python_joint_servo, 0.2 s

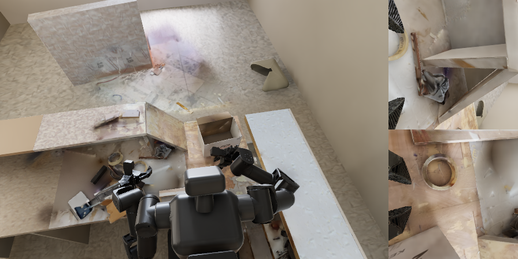R joints -22 -45 40 -138 20 72 72, 361 -117 91, 15 41 -90, 98 -18 9, 37. L joints 20 11 30 -153 -6 73 -49, 381 332 155, 79 -22 -58, -26 -97 1, 95. Camera -184 34 1356, 55 -3 -84, -9 -100 -3
right.servo_j([-0.379, -0.784, 0.696, -2.414, 0.357, 1.251, 1.257])
right.gripper.move(0.037)
left.servo_j([0.355, 0.195, 0.516, -2.673, -0.109, 1.269, -0.854])
left.gripper.move(0.095)

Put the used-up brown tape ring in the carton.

right.servo_j([-0.735, -0.667, 1.060, -2.219, 0.416, 1.171, 1.411])
right.gripper.move(0.036)
